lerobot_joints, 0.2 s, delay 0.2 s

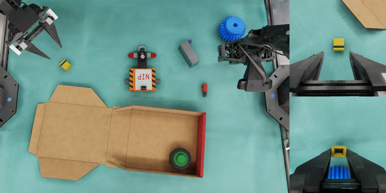R joints -29 -9 60 -9 37 -111, 125 -292 34, 12 -1 -99, 0 100 -1, 23. L joints 68 4 51 -48 63 143, 141 266 66, -46 -53 -71, -75 66 -1, 43. Camera -160 13 786, 22 -2 -98, -1 -100 2
{"right_j1.pos": -28.8, "right_j2.pos": -9.4, "right_j3.pos": 59.6, "right_j4.pos": -9.2, "right_j5.pos": 37.1, "right_j6.pos": -111.3, "right_grip.pos": 35, "left_j1.pos": 68.3, "left_j2.pos": 3.5, "left_j3.pos": 51.2, "left_j4.pos": -47.9, "left_j5.pos": 63.2, "left_j6.pos": 143.2, "left_grip.pos": 66}

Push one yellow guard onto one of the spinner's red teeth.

{"right_j1.pos": -7.3, "right_j2.pos": -7.2, "right_j3.pos": 65.6, "right_j4.pos": -46.8, "right_j5.pos": 37.4, "right_j6.pos": -58.5, "right_grip.pos": 0, "left_j1.pos": 68.3, "left_j2.pos": 3.5, "left_j3.pos": 51.2, "left_j4.pos": -47.9, "left_j5.pos": 63.2, "left_j6.pos": 143.2, "left_grip.pos": 67}
